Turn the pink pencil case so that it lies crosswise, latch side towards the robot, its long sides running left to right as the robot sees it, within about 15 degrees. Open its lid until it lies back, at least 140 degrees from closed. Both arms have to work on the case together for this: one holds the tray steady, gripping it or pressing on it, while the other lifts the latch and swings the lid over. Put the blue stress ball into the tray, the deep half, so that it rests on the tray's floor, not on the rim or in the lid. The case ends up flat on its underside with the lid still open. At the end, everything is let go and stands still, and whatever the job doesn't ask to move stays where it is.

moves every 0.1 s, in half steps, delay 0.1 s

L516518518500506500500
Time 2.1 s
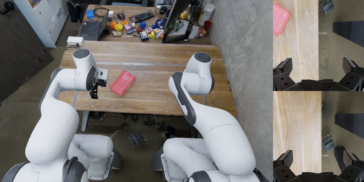C562 R567711353499600499495499400085e565626235 L442712356500600497497497400085e440625241

L530536537501512502500
L545554554501518502500
L540554545497516502500
L542564546496518501500
L544564552496520501500
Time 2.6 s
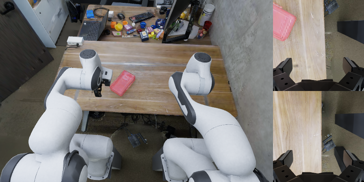C562 R567711353499600499495499400085e565626235 L447717362498600500491500400085e440622246

L548564562497522502500
L540550550496518501500
L542552554496518501500
L543554558496520501500
L547560564498522501500
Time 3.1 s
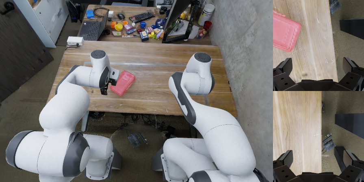C562 R567711353499600499495499400085e565626235 L454726371497600500481500402085e440619260

L538550552498518501500
L539556553497520502500
L540558558497522502500
L545562564498524504500
L536552553498520504500
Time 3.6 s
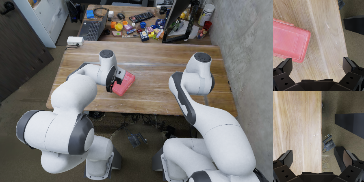C562 R567711353499600499495499400085e565626235 L462735380497600501470500404085e443617275

L539556556498520504500
L541560559498522504500
L546564566500524503500
L536554553500518503500
L539558556500518503500
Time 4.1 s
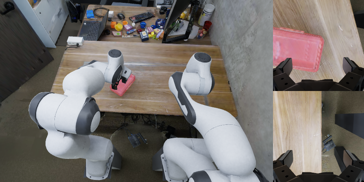C562 R567711353499600499495499400085e565626235 L470744389496600502460501408085e445619290

L539558556498520504500
L540558558500520503500
L539554553500520503500
L536550548500518503500
L528544541498516501500
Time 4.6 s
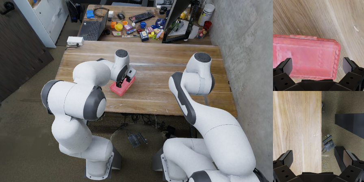C562 R567711353499600499495499400085e565626235 L476752397495600503452500413085e448622303

L523536535498514501500
L517530530498512501500
L515526527500510503500
L514522522501510502500
L515522521501510502500
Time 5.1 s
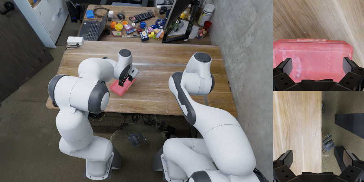C562 R567711353499600499495499400085e565626235 L480757402495600503447500415085e450625310

L514522519501508502500
L513522518498508501500
L509520516498508501500
L507518512498506501500
L504514509
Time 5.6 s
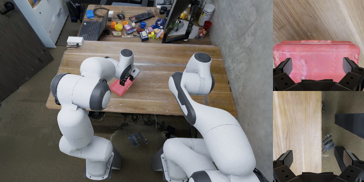C562 R567711353499600499495499400085e565626235 L482758404495600504445500416085e450627313

L503512508
L502510506
L502510506
L501510504
L501512504
L501512504
L501512504
L501512504
L501512504
L502510503
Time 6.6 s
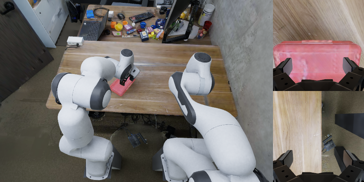C562 R567711353499600499495499400085e565626235 L482759404495600504445500417085e451627314

L504508505
L502504503
hold
hold
hold
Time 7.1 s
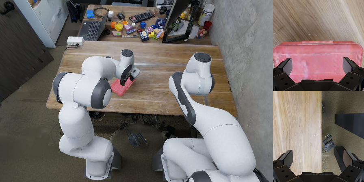C562 R567711353499600499495499400085e565626235 L482760405494600503444499417085e451628315

hold
L518518487
L535540474
L547554466
L540568466
L526570471
L509564478500494500500
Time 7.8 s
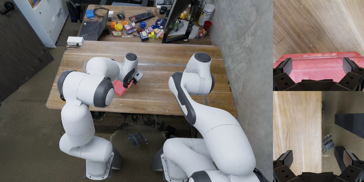C562 R567711353499600499495499400085e565626235 L488767402494600503441499419085e453630318

L499550486503492500500
L490538493503492500500
L485528496503492500500
L483522497501494502500
L484520499501494502500
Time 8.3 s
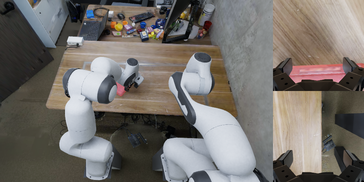C562 R567711353499600499495499400085e565626235 L489776401495600503442499419085e455634323

L487518499503494500500
L490514500503494500500
L487512502503494500500
L482508506501494502500
L484504505
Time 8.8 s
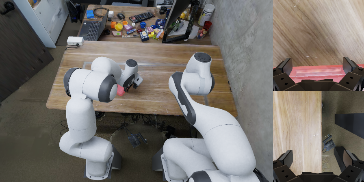C562 R567711353499600499495499400085e565626235 L488779401495600503442499419085e455635325

L486502505
L491502504
L492502503
L492502503
L492502503
L492502503
L495500504
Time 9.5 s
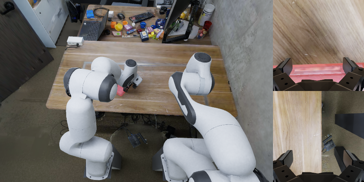C562 R567711353499600499495499400085e565626235 L487779401494600503442499418085e455636325

hold
hold
hold
hold
L495500504501500502474
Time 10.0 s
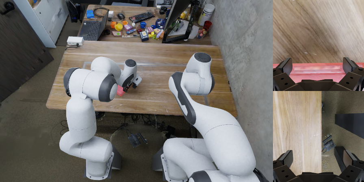C562 R567711353499600499495499400085e565626235 L486780401494600503443499418085e455636325

L490500507500500500474
L486500508500502500476
L488502507500502500486
L491500504500502500486
L494500505500502500486
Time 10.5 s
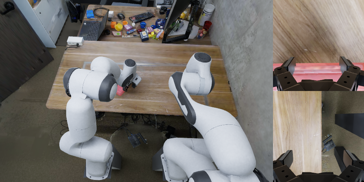C562 R567711353499600499495499400085e565626235 L485779402494600503444499417073e455636325

L495500504
L497500502
L497500502
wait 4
R483524510500500507460 L500498490499510498490
R467546522501500514460 L501496477499518498490
R451570531501500522460 L503494463499522498490
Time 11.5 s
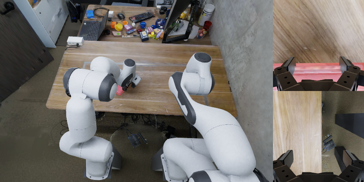C562 R567711353499600500495500400076e565626236 L484779403494600504442499419073e454636325

R457566526499498518460 L504494462499516498490
R456574528495498521460 L503494453499518498490
R453576530498498524460 L500494446499522498490
R444584536497498527468 L497494438499526498490
R459568528498498521484 L495494442499518498490
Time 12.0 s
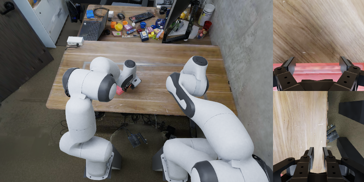C562 R559721358487599501496501400011e567622243 L485779401494600505432500427073e454635325

R459572528497500520500 L489496438499518498490
R455574530498500521500 L490496436497520500490
R448582534499500526500 L489496431497524500490
R459568525497498520500 L489496438497518500490
R460572527497498520499 L487496438497518500490
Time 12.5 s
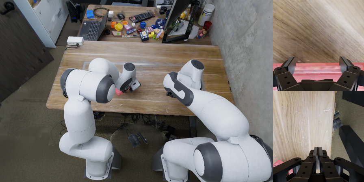C562 R551732364474597501496500400001e569619256 L486779396495600506422500438073e453633323

R455576530498500521499 L487496438497520500490
R450580537499500523499 L486496433497524500490
R465566530499500516499 L486496441497518500490
R465570533499498516499 L485496439497518500490
R458572541499500518499 L485496439498520501490
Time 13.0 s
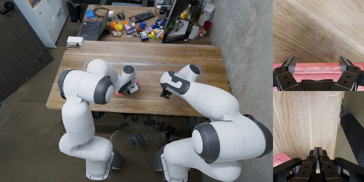C562 R543743367462593501496500400001e569617270 L485779392497600507414500449073e452632321

R452580546498500521499 L485496436498524501490
R467568539498500514499 L486496441497518500490
R468574541499498513499 L483496440497518500490
R463578544499500516499 L483496440497520500490
R456584548501500519499 L482496439496524501490
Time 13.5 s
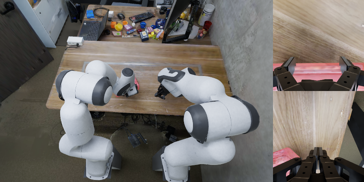C562 R535754372451587501497500400001e565619286 L485779387498600507408501461073e451630319

R466570538499498513499 L483496443497518502490
R460574537498498514499 L482496441498518501490
R450574537499498516499 L482496441498522501490
R443574534500498517499 L481494440497524500490
R433578527498498511499 L478494437497528500490
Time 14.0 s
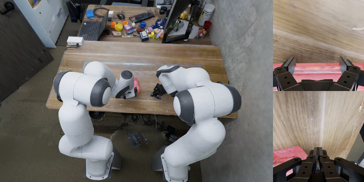C562 R527764378442581502497501400001e559623302 L484779383498600508403500475073e450629317

R427578522498500507499 L477496435498530501490
R437564516 L478496439498524501490
R445554513 L477496438498528501490
R455548513 L477496435497532502490
R464536512 L479496444497524502490
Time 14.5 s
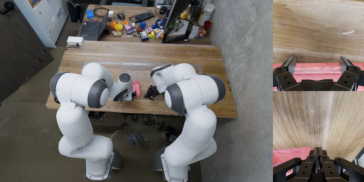C562 R516774380438579501498499400001e554629313 L483779378500600508400501495073e449628315

R468528511 L480498453498514501490
R476522511 L483498460
R477518509 L484498465
R477516509 L485498466
R476518508 L485498466
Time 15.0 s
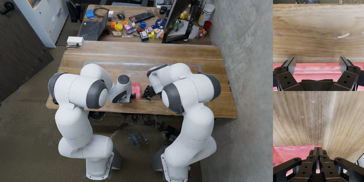C562 R511776380438579501498499400001e551631315 L482779375501600508400501503073e448627314

R473516507 L488498467
R469516508 L492498466
R464518509 L506496468
R461518511 L520496470
R464522512 L526486471491500502490
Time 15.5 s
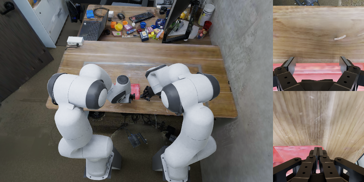C562 R510776380439579501498500400001e550631315 L481779375500600508400500503073e447627313

R464526512 L530478470486500501490
R465528513 L533460473473502500490
R466530515 L532446479466504500490
R466526515 L532436486456506500490
R466524515 L531430492450506500490
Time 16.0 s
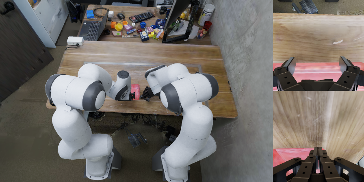C562 R509778379439579501497499400001e550632316 L481776373499600494400499501073e446626311

R468522514 L530430497446504498490
R472520513 L532434503443502497490
R477518512 L534440510441500494490
R481516511 L537448517440498492490
R486516511 L538456524438498491490
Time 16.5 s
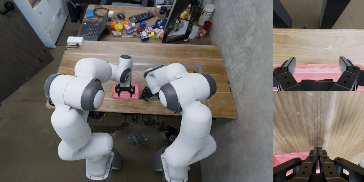C562 R507779380439579501498499400001e549633317 L479762373494593463400495503073e445627313

R487516509 L536458528436496490490
R489514508 L537464530438496491490
R490514507 L537468530443496490490
R493512508 L537474527451498491490
R492510506 L539480519466498490490
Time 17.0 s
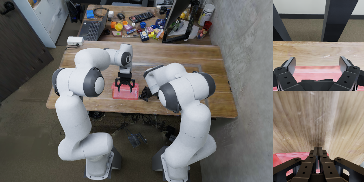C562 R507780381439579501497499400001e549633318 L479754378495575435400496503073e441638329

R492510506 L538480514472498493490
R494508505 L538480512476498495490
R494510505 L540480510476498495490
R494510505 L539480513475498496490
R494510505 L539480513475498496490
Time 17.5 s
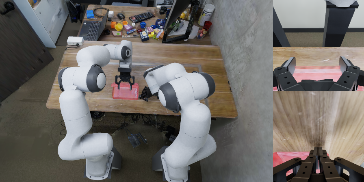C562 R507780381439579501497499400001e548634318 L479752381495565424400498504073e441647338

R494510505 L539480513475496496490
R494508505 L539484509479496495490
R494508505 L540488503486496495490
R494508505 L539492499490496497490
R495508504 L539494496493496498490
